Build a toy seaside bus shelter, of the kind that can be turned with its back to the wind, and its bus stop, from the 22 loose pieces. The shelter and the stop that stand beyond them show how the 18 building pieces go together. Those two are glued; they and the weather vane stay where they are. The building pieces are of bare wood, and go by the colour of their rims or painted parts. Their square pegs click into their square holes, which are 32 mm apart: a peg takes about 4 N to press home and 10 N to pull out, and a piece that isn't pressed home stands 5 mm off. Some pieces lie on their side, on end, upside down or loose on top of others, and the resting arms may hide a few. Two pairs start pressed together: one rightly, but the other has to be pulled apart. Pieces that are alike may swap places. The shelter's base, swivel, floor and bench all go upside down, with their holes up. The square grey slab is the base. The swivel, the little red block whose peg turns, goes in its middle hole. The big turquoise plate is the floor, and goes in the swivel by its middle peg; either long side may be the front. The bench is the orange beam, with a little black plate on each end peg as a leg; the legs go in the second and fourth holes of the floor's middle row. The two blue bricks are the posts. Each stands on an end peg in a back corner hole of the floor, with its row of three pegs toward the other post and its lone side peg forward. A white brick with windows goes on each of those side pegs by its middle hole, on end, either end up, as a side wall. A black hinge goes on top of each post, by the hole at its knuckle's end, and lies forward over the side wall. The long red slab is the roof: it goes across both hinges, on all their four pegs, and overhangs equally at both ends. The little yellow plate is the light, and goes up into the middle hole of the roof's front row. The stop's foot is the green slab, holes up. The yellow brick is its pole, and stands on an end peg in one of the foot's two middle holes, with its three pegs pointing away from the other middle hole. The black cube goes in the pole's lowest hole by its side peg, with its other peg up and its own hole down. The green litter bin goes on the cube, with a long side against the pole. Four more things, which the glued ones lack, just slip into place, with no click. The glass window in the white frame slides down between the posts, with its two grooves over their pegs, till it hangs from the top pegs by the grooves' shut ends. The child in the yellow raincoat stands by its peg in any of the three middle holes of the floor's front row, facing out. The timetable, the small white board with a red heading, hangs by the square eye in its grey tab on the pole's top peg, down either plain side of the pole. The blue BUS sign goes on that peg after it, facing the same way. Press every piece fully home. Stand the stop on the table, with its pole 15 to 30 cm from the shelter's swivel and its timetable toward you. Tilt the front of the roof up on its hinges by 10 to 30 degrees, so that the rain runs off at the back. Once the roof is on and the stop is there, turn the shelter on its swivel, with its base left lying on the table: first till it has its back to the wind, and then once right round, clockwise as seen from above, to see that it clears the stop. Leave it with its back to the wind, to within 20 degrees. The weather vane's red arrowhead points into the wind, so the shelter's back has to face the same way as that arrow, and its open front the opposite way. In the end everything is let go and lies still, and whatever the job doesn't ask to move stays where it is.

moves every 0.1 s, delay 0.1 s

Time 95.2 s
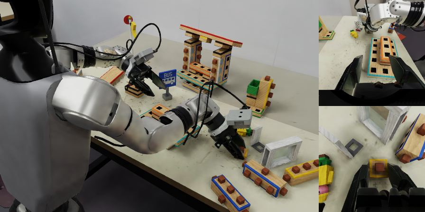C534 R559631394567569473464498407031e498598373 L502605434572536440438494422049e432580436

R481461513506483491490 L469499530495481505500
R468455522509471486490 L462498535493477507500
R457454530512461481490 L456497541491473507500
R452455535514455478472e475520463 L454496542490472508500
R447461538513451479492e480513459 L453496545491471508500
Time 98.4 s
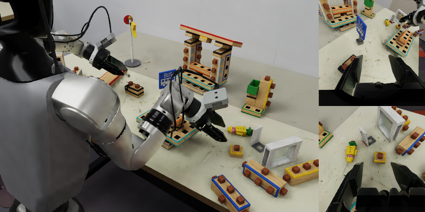C534 R546618400577564496490505401052e489605369 L475604461588544481491476403049e406573438

R507514496497504504500e498496511
R505503499
R503497502
R501496505
R501496506
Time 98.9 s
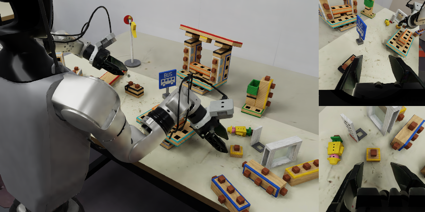C534 R548625396569570483479497402051e488604373 L475604461588544481491476403049e406573438

R501496506
R501496505
R500497503
R500498502
R500499500
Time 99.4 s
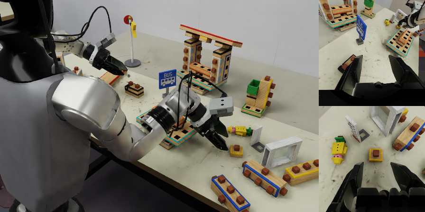C534 R548624398570570485480498402051e488603373 L475604461588544481491476403049e406573438

hold
hold
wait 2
R508506499
R515511499500500499500
R518516497
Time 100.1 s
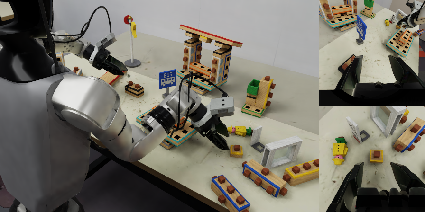C534 R548624398571569485481498402051e489603373 L475604461588544481491476403049e406573438

R518517496
R514515497
R511511497
R507506498
R504502498
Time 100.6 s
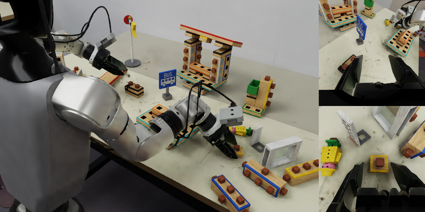C534 R555631397571569485481498402051e493602372 L475604461588544481491476403049e406573438

R502500498500501500460
R502499498500501499460
R502498498500501499464
R502499498500501500470
R501499498500500500470
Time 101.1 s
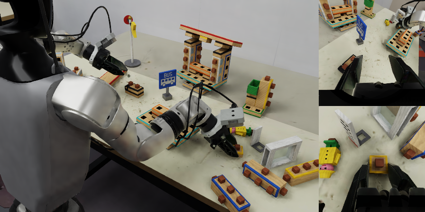C534 R555632397571569485481498402031e493602372 L475604461588544481491476403049e406573438

R501499499500500500470
hold
hold
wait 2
R500488500 L496489506502499496500
R499475500 L492478512503499493500
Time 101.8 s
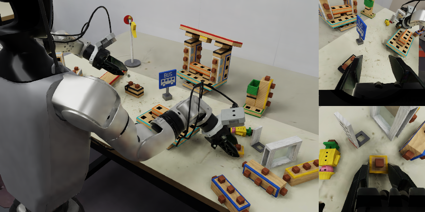C534 R556631397571569485481498402031e493602372 L475604461588544481491476403049e406573438

R490465507504491496490 L489466516504499489500
R480462513508482492490 L489460519505500488500
R465460523513469486490 L491462517505500489500
R454458531516459483490 L493469514505500491500
R447459536517453482490 L495483508503500495500
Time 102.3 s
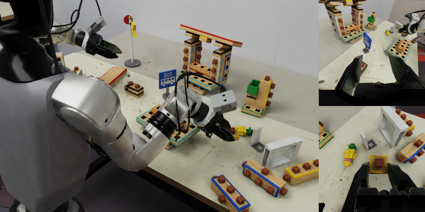C534 R549617400579561508504508400031e490605366 L470590469593533485490483402049e404570437

R445461538516450482490 L498491504502500497500
R443468537514450483490 L500495501
R442473535512450484490 L501496500
R442479533510450486490 L501497500
R444483530508451486490 L501497500
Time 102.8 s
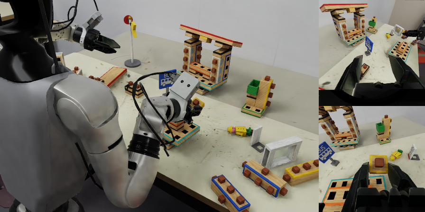C534 R525603415559534574574514435031e489607346 L469588470594530486490485402049e404569437

R444491528505451487490 L501498500
R446497525502452487490
R448506523498453487490
R449509523496453486490
R450517522492453486490
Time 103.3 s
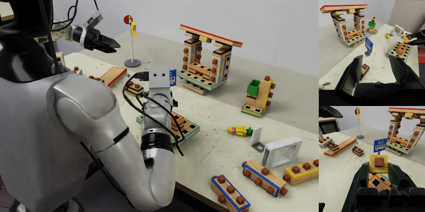C534 R500600427494525597600496507031e500599341 L470587470594530486490486402049e404569437

R452523521489454486490
R453531520485456486490
R454536519483457486490
R455541517479459486490
R459544516478461485490
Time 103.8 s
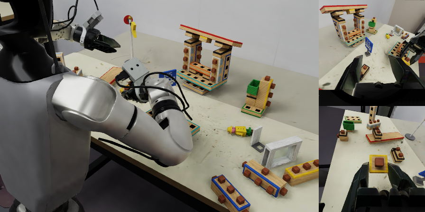C534 R476610438439548563565484574031e508592363 L470587470594530486489486402049e404569437

R470544513480470487490
R480544511483478489490
R493537506490489494490
R501529504496497498490
R505515502
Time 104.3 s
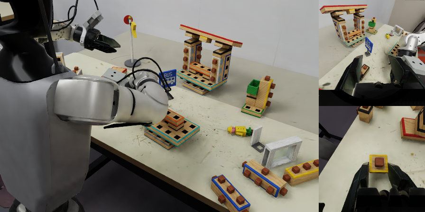C534 R463627442432570522528497596031e498586387 L470587470594530486489486402049e404569437

R501504503
R499498503
R498497503
R497496503
R497496503
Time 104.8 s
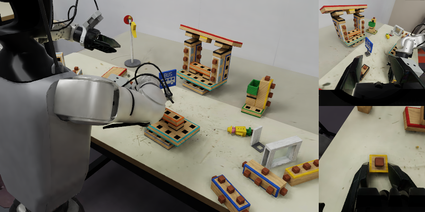C534 R465631442433571522528498596031e496587387 L470587470594530486489486402049e404569437

R498496503
R499497502
R499499501
hold
hold
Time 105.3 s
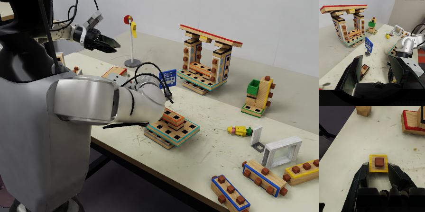C534 R464630443431569523529497596031e496587388 L470587470594530486489486402049e404569437

hold
R501502499
R502505499
R502506499500501501490
R503507500
R501505500
R503503500
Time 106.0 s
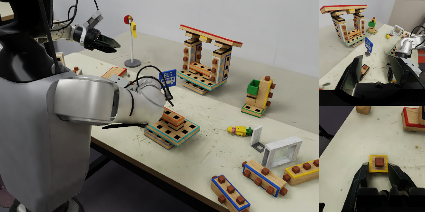C534 R465631443431568523530498595031e495588387 L470587470594530486489486402049e404569437

hold
hold
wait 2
R500501499500500499514
R500501499500500499514
R500501499500499499512
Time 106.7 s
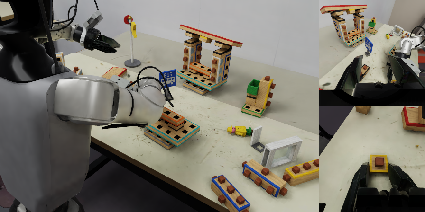C534 R465632443430568523530498596037e495588388 L470587470594530486489486402049e404569437

R502501500
hold
hold
hold
R508491499500501500500
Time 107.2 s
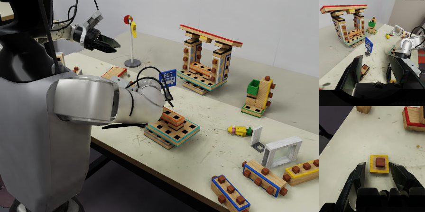C534 R465632442431568523529498596044e495588387 L470587470594530486489486402049e404569437

R515483498
R519467509505509503500
R519457521509516506500
R523449536513525509500
R527448544514531511500
